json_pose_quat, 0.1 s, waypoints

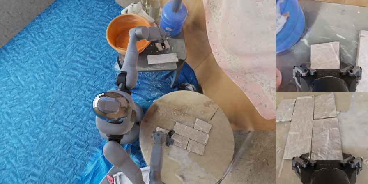R 451 -95 63, 52 3 -86, -19 -97 -15, 102. L 241 829 18, 22 22 -95, 45 -89 -10, 102. Camera 133 -81 1532, -4 23 -97, 98 18 0
{"right": {"position": [0.451, -0.095, 0.063], "rotation": [0.045, -0.957, 0.113, -0.265], "gripper": 0.102}, "left": {"position": [0.241, 0.829, 0.018], "rotation": [0.084, -0.962, -0.222, -0.134], "gripper": 0.102}}

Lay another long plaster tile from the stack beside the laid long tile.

{"right": {"position": [0.451, -0.094, 0.063], "rotation": [0.046, -0.956, 0.114, -0.265]}, "left": {"position": [0.239, 0.832, 0.012], "rotation": [0.084, -0.962, -0.223, -0.134]}}
